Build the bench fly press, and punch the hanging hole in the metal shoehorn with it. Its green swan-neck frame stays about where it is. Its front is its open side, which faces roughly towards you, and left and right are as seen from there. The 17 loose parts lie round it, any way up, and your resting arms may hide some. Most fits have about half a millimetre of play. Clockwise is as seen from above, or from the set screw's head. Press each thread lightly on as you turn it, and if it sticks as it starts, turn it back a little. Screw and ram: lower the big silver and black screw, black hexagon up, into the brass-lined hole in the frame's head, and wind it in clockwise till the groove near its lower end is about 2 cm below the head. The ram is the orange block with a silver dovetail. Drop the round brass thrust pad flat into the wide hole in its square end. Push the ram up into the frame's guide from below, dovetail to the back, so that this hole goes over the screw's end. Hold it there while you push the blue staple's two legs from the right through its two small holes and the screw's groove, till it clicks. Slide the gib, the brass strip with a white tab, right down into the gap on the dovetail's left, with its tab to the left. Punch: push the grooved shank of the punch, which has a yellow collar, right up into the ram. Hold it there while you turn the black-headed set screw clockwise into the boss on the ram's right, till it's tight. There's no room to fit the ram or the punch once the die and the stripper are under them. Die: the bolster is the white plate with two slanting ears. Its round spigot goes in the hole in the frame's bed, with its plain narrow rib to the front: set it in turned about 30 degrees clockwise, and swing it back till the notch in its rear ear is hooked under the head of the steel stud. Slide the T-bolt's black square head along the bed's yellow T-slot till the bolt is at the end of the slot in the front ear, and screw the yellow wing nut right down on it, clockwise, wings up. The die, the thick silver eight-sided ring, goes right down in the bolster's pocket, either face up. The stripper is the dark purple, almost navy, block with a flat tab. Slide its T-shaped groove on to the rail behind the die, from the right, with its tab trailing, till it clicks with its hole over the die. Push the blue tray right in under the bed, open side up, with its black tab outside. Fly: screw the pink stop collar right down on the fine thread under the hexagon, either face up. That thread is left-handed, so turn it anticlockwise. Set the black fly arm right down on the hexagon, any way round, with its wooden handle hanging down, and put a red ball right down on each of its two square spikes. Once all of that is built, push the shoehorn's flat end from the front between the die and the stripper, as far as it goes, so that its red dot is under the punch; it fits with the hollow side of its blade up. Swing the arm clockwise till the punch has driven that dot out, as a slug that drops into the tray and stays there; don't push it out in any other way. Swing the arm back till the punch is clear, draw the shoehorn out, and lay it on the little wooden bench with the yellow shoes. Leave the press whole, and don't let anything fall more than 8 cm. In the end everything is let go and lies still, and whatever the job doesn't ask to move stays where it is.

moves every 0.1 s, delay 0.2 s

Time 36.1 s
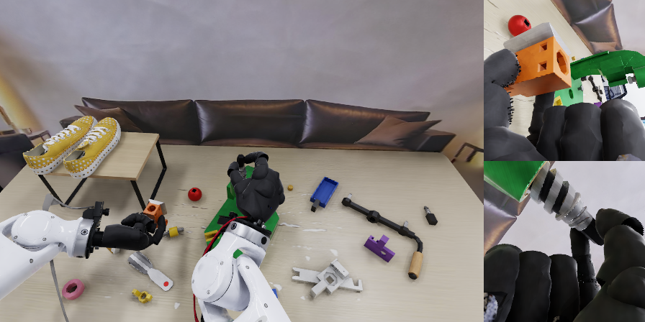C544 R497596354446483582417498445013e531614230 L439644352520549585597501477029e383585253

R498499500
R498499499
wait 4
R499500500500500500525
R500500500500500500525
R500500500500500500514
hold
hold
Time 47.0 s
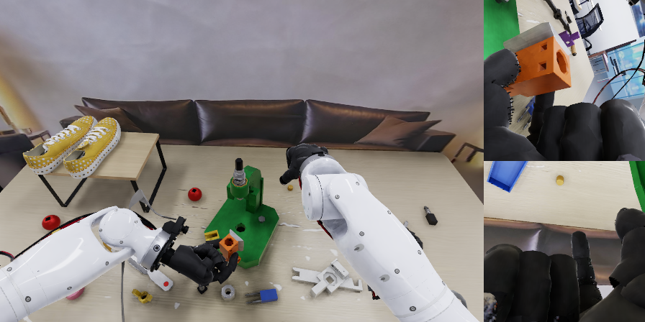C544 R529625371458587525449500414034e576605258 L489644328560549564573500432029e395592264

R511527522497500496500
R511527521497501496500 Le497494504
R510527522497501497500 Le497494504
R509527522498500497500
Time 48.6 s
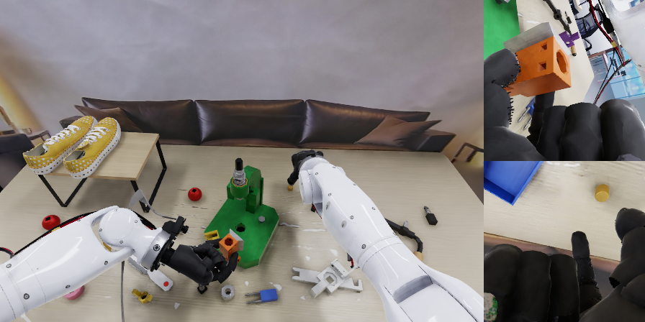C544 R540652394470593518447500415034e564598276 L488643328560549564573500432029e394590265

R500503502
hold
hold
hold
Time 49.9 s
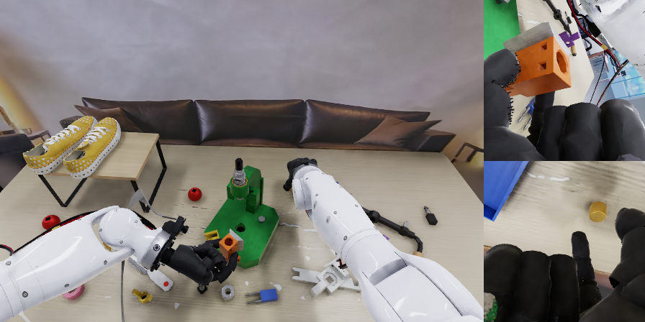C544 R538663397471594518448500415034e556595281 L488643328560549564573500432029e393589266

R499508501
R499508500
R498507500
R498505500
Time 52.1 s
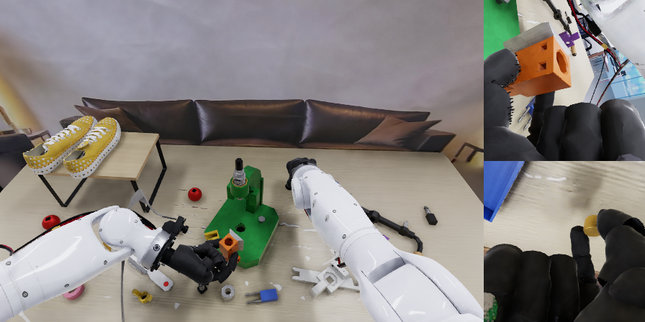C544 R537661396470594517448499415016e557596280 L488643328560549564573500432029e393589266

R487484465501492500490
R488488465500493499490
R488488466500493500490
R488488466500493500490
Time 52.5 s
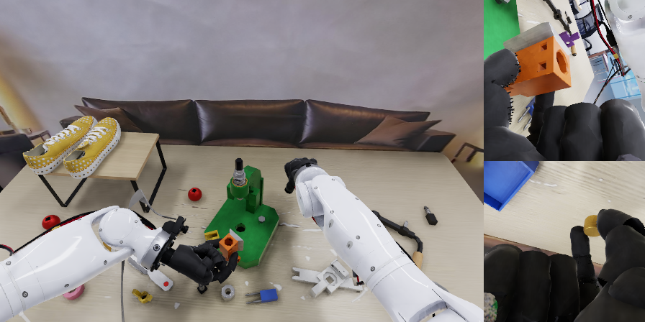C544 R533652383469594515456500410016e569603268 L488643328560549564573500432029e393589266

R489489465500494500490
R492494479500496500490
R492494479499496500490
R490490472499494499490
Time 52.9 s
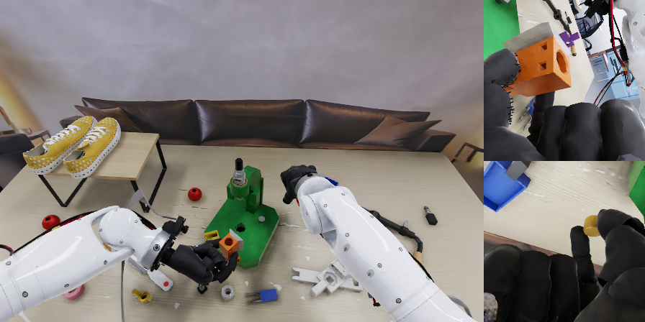C544 R529647371468594512464500407016e576605259 L488643328560549564573500432029e393589266

R487487466500493500490
R486488466500492500490
R486489466500492500490
R486489466500492500490
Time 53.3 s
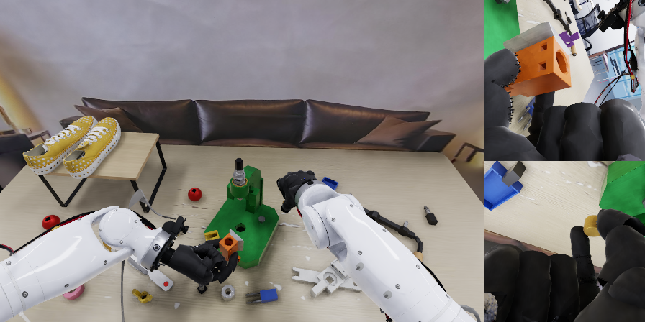C544 R526643362468594510470500405016e581605254 L488643328560549564573500432029e393589266

R484489466499491500490
R484488467499490500490
R484488467500490500490
R491494480500494500490
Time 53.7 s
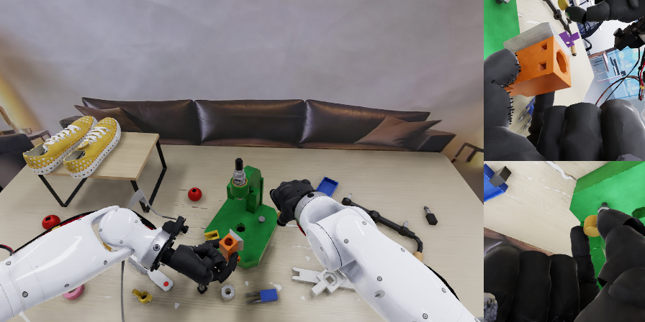C544 R521638349467594506481499402016e587603247 L488643328560549564573500432029e393589266

R489495480499493500490
R485491474500491499490
R481488469500489500490
R478490471500486500490
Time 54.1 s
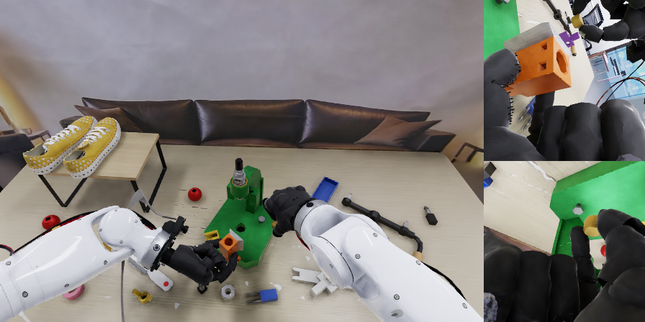C544 R516633338466594502494500400016e591601243 L488643328560549564573500432029e393589266

R476491474500484500490
R482493482500489500490
R481493488500488500490
R475495489500483499490
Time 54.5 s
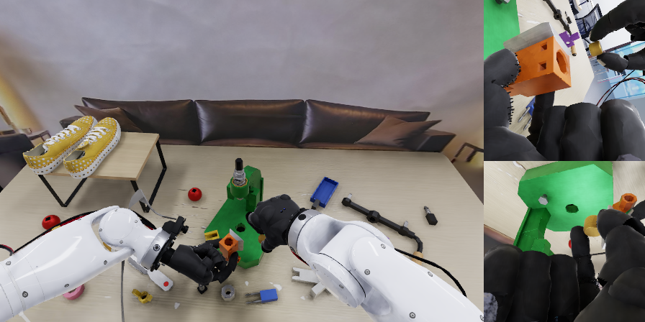C544 R507629327466594495513500401016e593599243 L488643328560549564573500432029e393589266

R473497498500483499490
R477500505500486500490
R483501508500489500490
R487502508500492500490
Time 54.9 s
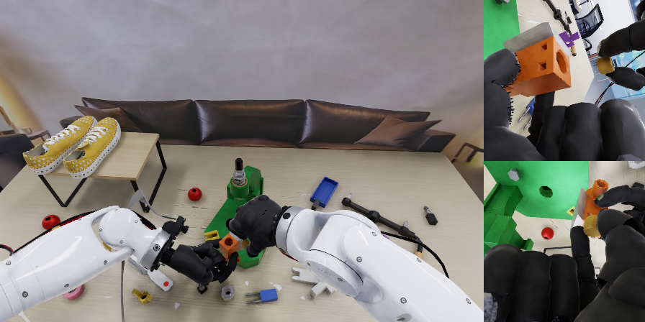C544 R498628324469594488535499406016e592600248 L488643328560549564573500432029e393589266

R489502507500493500490
R490502506500494500490
R492502505500496500490
R493502504500496500490
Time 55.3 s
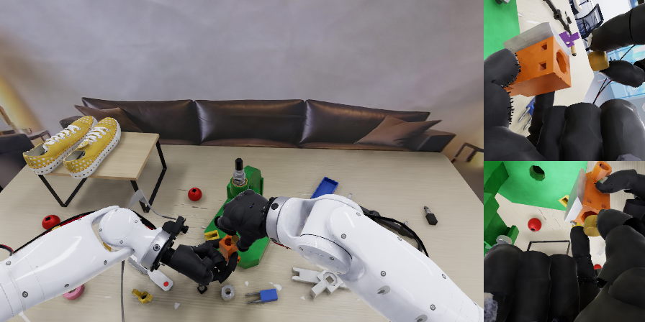C544 R492628326471594484546499411016e588600254 L488643328560549564573500432029e393589266

R493502504500496500490
R493501505500496500490
R493501503500496500490
R496501502
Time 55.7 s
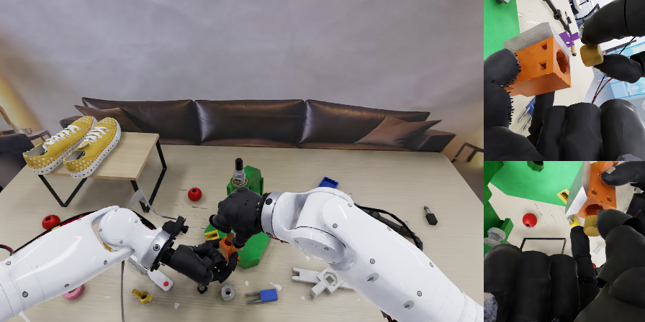C544 R490629328471594483551499414016e586600257 L488643328560549564573500432029e393589266

R498501500
hold
hold
R499504499501500501490
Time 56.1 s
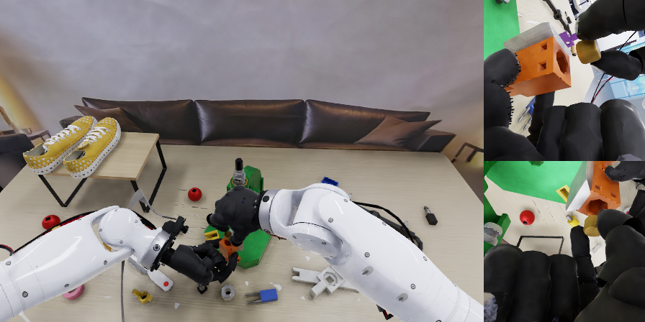C544 R489629329472594482553500415016e585600258 L488643328560549564573500432029e393589266

R500506498502500503490
R502508498502501502490
R502509499
R501508499501500501490
R501507499
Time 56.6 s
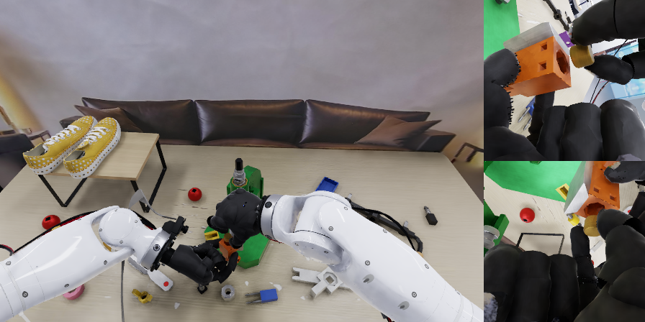C544 R489630329469594485553504415016e586600256 L488643328560549564573500432029e393589266

R501507499
R500505500
R500505500
R500505500
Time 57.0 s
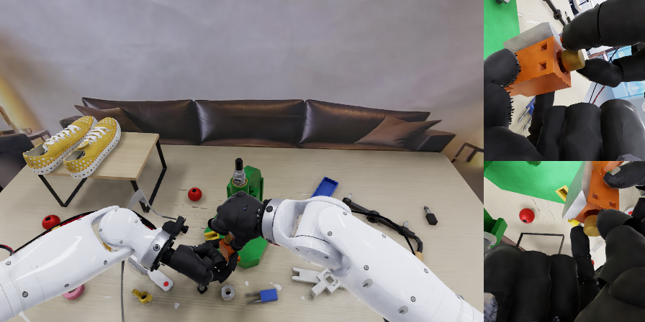C544 R489632329468594485553505415016e586601255 L488643328560549564573500432029e393589266

R500505499
R500505499
R500504500
R500504500
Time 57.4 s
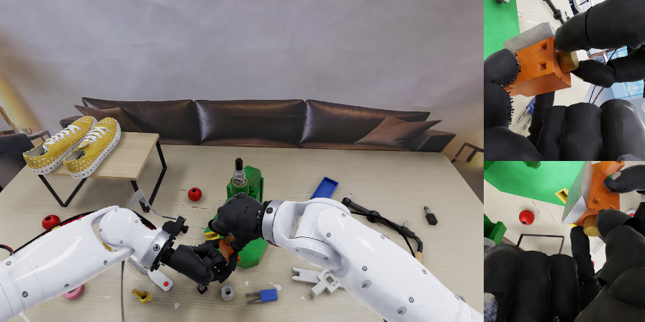C544 R489633329468594485553505415016e586601255 L488643328560549564573500432029e393589266

R500503499
R500503499
R500503499
R500503499
R500500500
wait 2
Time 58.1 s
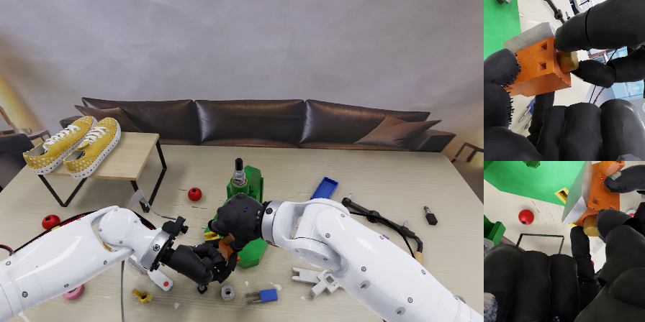C544 R489634329468594486553505416016e586601255 L488644329559549564573500432029e393589266

hold
R500501500500500500514
hold
hold
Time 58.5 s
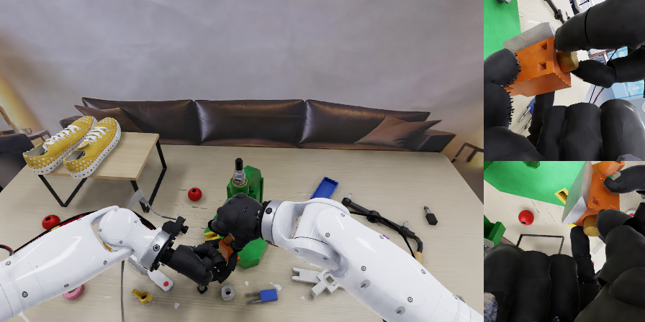C544 R489634329468594485553505416016e586601255 L488644328559549564573500432029e393589266

R500502500500500500494
R500502500
R500502500
R501502500500500500506
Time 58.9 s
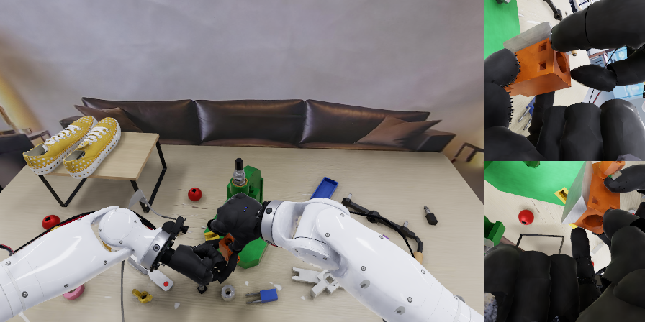C544 R488634329468594485553505416021e586601255 L488644329559549564573500432029e393589266

R501502501500500500506
R501502500
R501502500
R501502500
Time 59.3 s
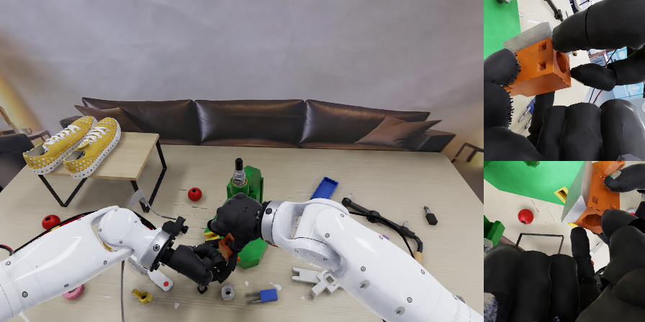C544 R488634329468594486554505416020e586601255 L488644328559549564573500432029e393589266

R501502500
R501502500
R501502500
R501502500
R501502500
R501502500
R501502500
R501502500
R501502500500500500511
R501502500500500500511
R501502499500500499505
R501502499
R501502499
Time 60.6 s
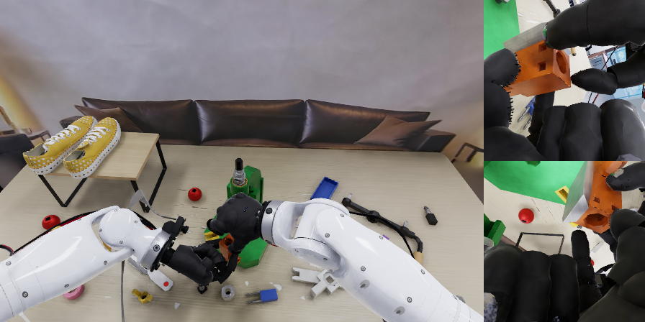C544 R488633329467593486553506416029e586601255 L489644328560549564573500432029e393589266

R501502499
R501491499
R501479499
R512471495499506503500 L498501500
R525472490499511505500 L498502500
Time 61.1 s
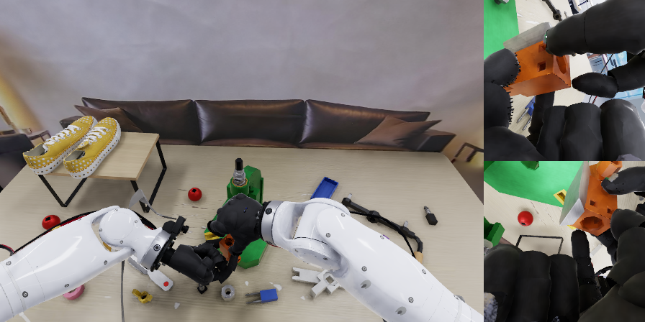C544 R489634328469594485554504416030e586601255 L489643328560549564573500432029e393589266

R531491484498512504507 L498502500
R530505482498512504507 L498502500
R527511483497511504500 L498502500
R524517485498510504500 L498502500
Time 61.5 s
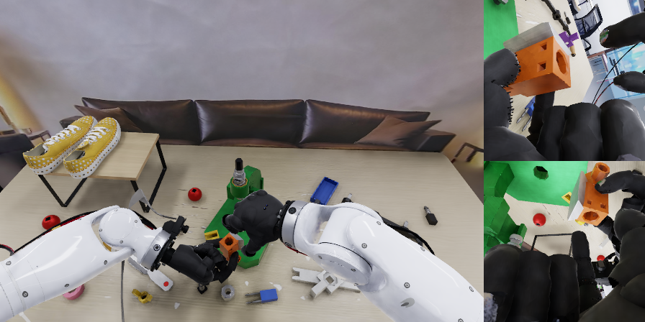C544 R497625325463592487543505410033e593598248 L489643328560548564573500432029e393589266

R522522487498509504500 L499502500
R522527486497508503500
R521529489498508502500
R520531490498508501500
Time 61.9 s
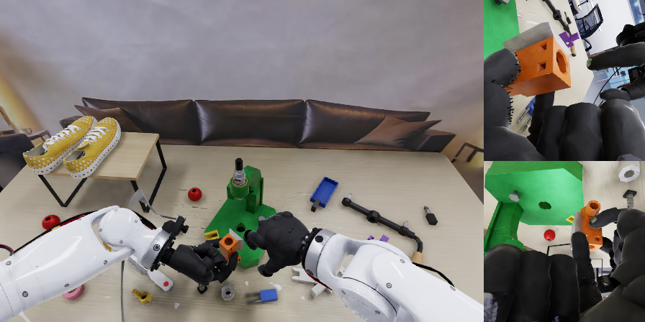C544 R506632318456589490529504404036e601594235 L489643329560548564573500432029e393589266

R517529491498507502500
R511518495499504501500
R510515497499503500500
R508513498500504501500
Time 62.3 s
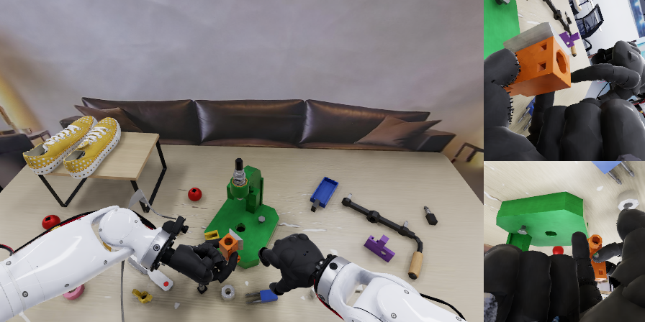C544 R514645313452588492518501402036e603591227 L488643329560549564573500432029e393589266

R509515498500504501500
R506512498
R505509499500502501500
R504507499
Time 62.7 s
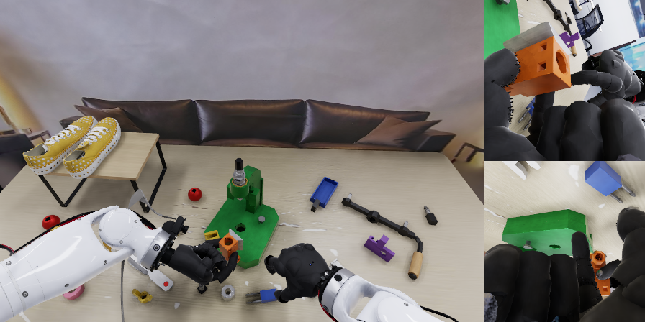C544 R517650312451587494514501401036e603591224 L488644329560549564573500432029e393589266

R503506499500502501500
R503506500
R503506500500502501500
R503505500
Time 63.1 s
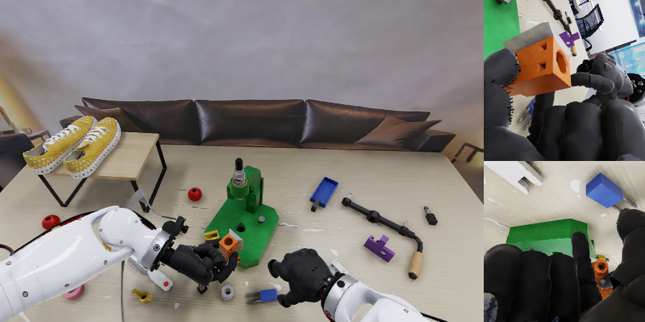C544 R519654311450587494512501401036e603591223 L488644329560549564573500432029e394589266

R502502500
hold
hold
R500499502
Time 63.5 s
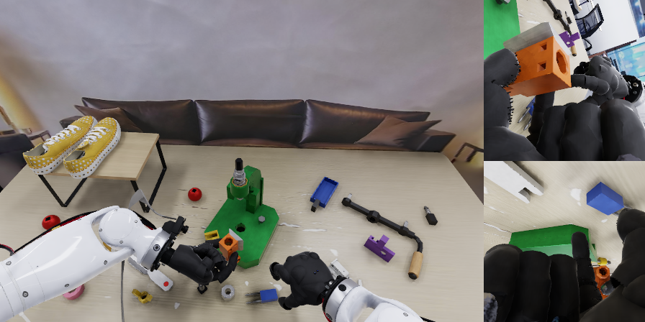C544 R520656311450586495511500401036e602592223 L488644329560549564573500432029e394589266

R500499502
hold
R500499501
R500498501
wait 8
R497510501499499500500
R496519502
R495521501499498499500
R497512500
R497509500
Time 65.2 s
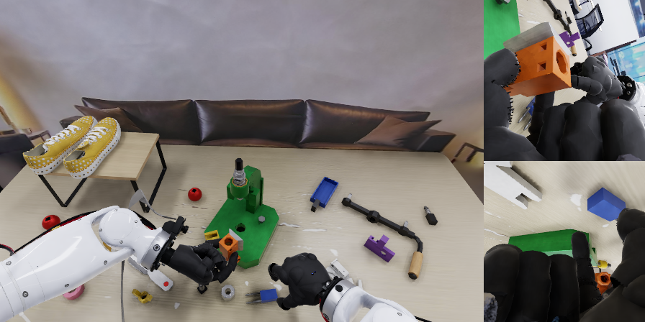C544 R519660312450586494512500401036e600594223 L488644329560549564573500432029e394589266

R496510500
R496511499
R497509499500499500500
R497508499
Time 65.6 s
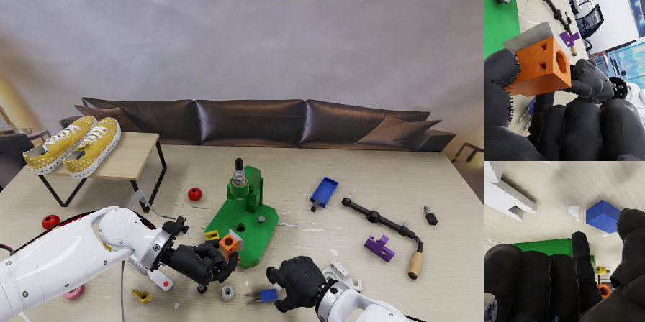C544 R518663312451587494512500401036e599595224 L488644329560549564573500432029e394589266

R496508499
R496508499
R497507499
R498505499
